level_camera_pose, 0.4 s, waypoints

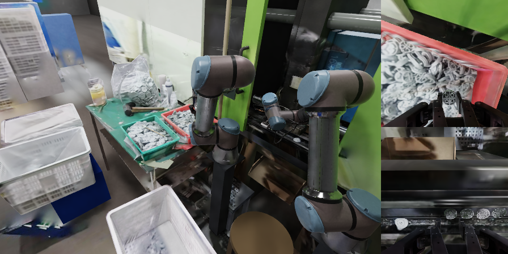R 542 744 1095, 42 84 34, -63 0 78, 38. L 54 720 1175, 3 100 1, 84 -1 -54, 29. Camera 823, 0 56 83, 100 0 0
R635686524542584534437500578038 L513680544503600501584499446029

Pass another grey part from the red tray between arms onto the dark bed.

R634673517542584534437500578050 L522669538514599498580488441018
